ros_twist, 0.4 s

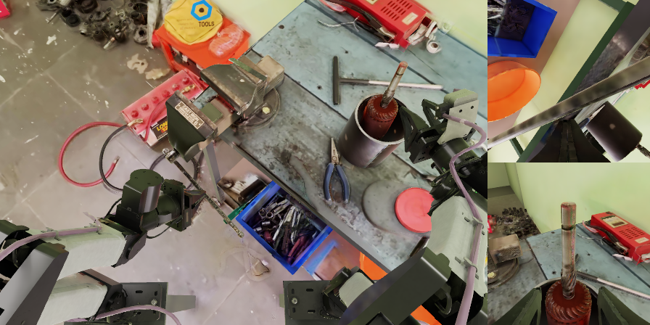R 329 -363 243, 93 30 -21, 30 -95 1, 39. L 230 58 39, 47 -61 -64, 78 -6 63, 0. Camera 9 -47 816, 36 1 -93, -1 -100 -1

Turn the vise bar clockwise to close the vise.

right_twist: {linear: {x: 0.000, y: 0.000, z: 0.000}, angular: {x: 0.00, y: 0.00, z: 0.00}}
right_gripper: {position: 0.040}
left_twist: {linear: {x: 0.036, y: 0.032, z: -0.117}, angular: {x: -0.03, y: 0.03, z: 0.00}}
left_gripper: {position: 0.000}
